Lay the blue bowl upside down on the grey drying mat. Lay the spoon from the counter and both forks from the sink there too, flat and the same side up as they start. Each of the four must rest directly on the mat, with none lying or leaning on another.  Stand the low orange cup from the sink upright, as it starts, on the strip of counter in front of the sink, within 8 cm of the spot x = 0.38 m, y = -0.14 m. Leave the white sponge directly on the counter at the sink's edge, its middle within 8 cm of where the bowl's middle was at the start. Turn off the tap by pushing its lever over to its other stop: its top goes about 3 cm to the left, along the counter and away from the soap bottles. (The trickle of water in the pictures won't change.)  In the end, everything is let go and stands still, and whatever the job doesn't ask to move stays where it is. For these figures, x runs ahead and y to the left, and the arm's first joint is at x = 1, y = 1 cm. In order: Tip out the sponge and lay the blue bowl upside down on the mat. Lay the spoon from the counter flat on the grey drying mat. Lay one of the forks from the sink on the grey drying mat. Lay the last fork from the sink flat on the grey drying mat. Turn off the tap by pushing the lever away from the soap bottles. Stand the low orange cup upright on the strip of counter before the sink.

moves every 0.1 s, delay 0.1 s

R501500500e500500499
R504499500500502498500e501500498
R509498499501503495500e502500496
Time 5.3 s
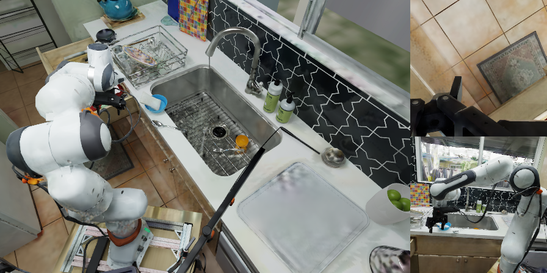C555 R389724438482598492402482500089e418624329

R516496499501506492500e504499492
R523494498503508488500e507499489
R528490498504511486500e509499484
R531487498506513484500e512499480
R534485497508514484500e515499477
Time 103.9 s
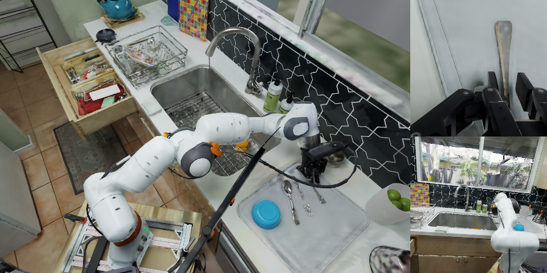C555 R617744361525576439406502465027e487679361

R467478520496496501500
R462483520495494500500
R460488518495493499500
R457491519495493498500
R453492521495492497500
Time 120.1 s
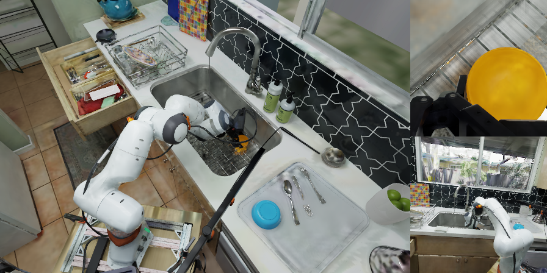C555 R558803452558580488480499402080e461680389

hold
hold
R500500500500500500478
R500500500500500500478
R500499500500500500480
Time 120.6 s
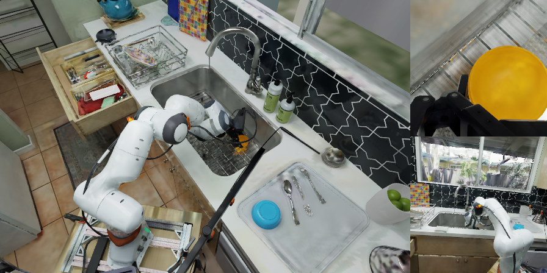C555 R558803452558581489481500402071e461680389

R500500499500500500487
R500500499500500500488
R500500499500500500488
R500500499500500500489
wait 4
R500498499
R500496499
R500488499
R499480499
R499466499
R498453498
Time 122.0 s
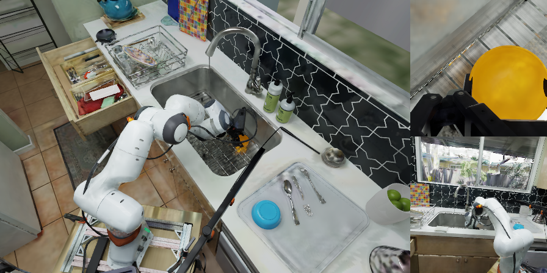C555 R559802453558581489481500402069e461680389

R496459496
R494470493
R492483490498502502490
R491492490497502502490
R491494491497502502490
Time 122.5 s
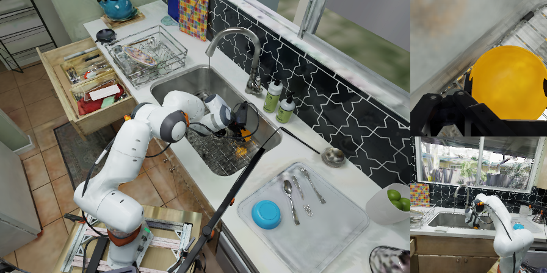C555 R560793454559580491482503402069e460674386

R492494492497502501490
R493493494498502501490
R496493496
R498495498
R500498499
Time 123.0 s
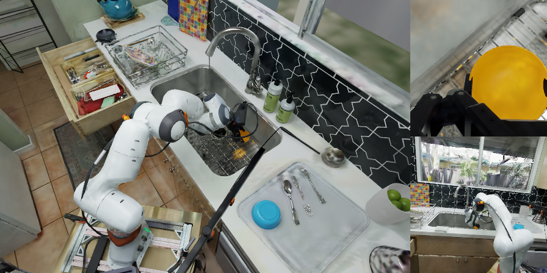C555 R558791452558581489481500402069e460672386

hold
R501502500
R501502500
R502502501
R502501502
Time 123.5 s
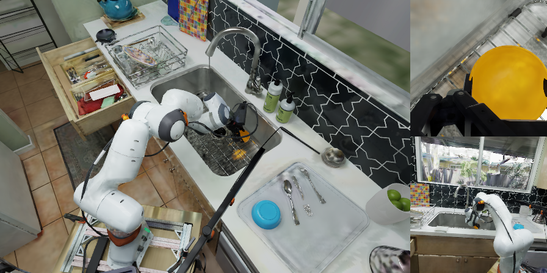C555 R558791452558581488480500402069e459669385

R502501502
R501501502
R501501502
R501501502
R501501502
R501501502
R501501502
R502501502
R502501502
R502501502
R497497500
R493493497
R482481492
R471470486
R457455478
R446443470
R455453471
R451451465
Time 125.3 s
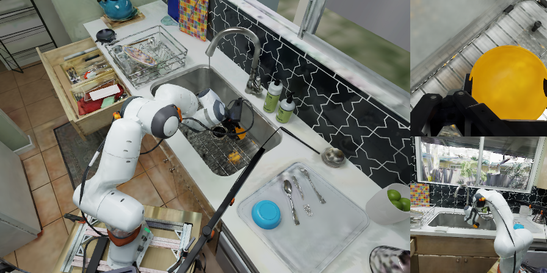C555 R548779451558581490482501402069e453659381

R449450461
R444445457
R455456463
R452453463
R450452461
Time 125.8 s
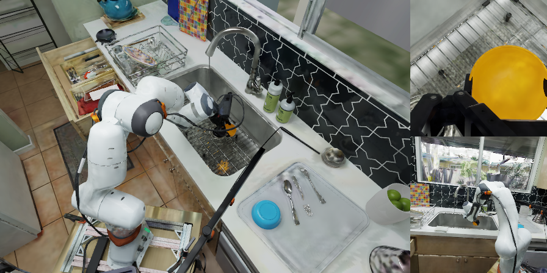C555 R534766444557581490482500402069e444644372

R445447458
R456458465
R452459463
R449461460
R447467459
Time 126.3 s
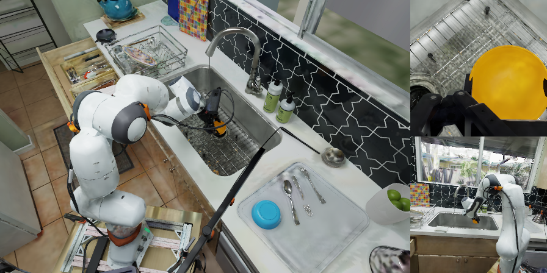C555 R519751436557581489482500402069e435633357

R446472460
R447477461
R461485468
R463489468
R462492468
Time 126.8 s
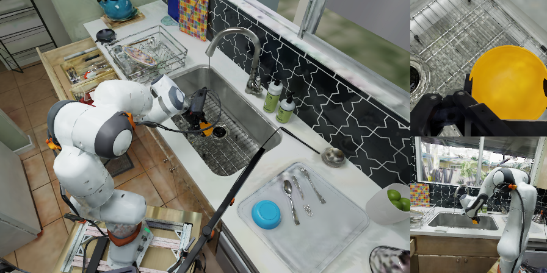C555 R503743427557582489481499402069e429626342

R457493466
R464494471
R464496469
R465498468
R465500468
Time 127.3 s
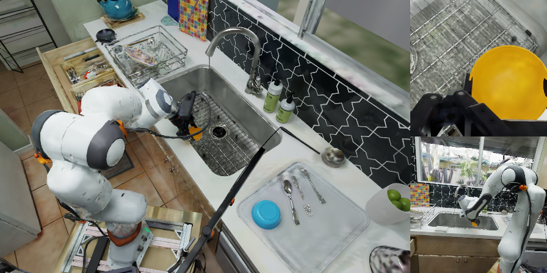C555 R489743419556582488481499402069e426624331

R470500472
R476503475
R482506478
R485507480
R488507483
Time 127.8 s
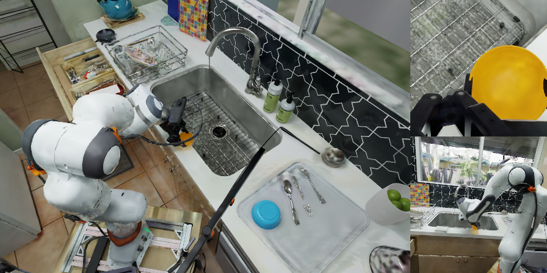C555 R481745414556582488481498402069e425623326

R489506486
R491505488
R491504489
R492504489
R491504490
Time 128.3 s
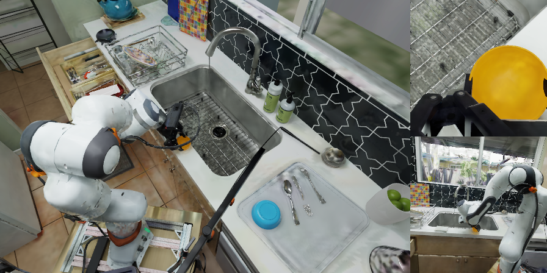C555 R478748411557581487480498402069e425623325

R493502491
R494500493
R496499494503500499490
R497498495503500499490
R497498495503500499490
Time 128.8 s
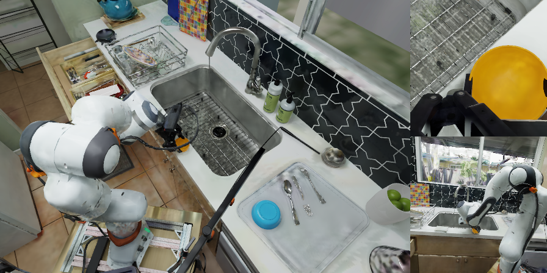C555 R476749410557581486480497402069e425623325

R497498495503500499490
R497499495
R498499496
R500500498
hold
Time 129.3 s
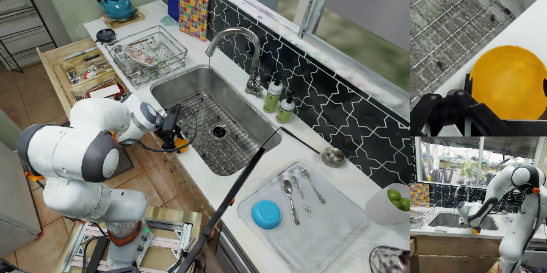C555 R476749408558581488480500402069e425623323

hold
R501501502
R500501502
hold
hold
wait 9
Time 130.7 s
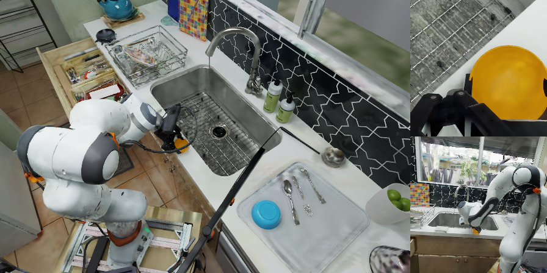C555 R476749408558581489480500402069e425623322

hold
R500500501500500500520
R500500500500500500520
R500500500500500500520
R500500500500500500511
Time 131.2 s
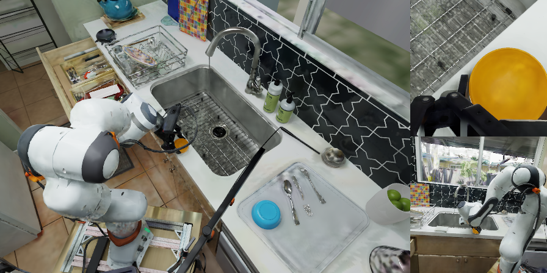C555 R476749409558581489480500402083e425623322

hold
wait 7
R498488500
R497476500
R494452500
R491432497
